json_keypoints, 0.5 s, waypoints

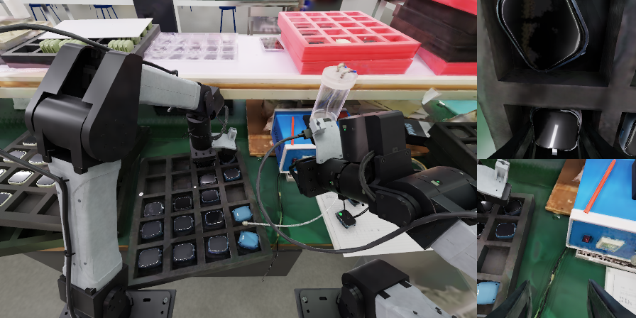R 240 -148 172, 74 25 -63, 32 -95 0, 47. L 385 98 35, 12 3 -99, -97 -20 -13, 38. Camera -62 2 516, 69 -2 -72, -1 -100 1
{"right": {"points": [151.2, -177.6, 247.5, 229.0, -116.1, 172.1, 250.2, -179.7, 171.9]}, "left": {"points": [370.7, 93.6, 154.2, 357.2, 92.0, 31.6, 413.2, 103.3, 38.8]}}

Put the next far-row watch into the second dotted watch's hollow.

{"right": {"points": [151.1, -178.1, 246.9, 229.5, -116.2, 172.5, 250.6, -179.3, 172.1]}, "left": {"points": [369.3, 93.5, 198.6, 360.1, 92.7, 76.3, 409.3, 102.6, 83.0]}}
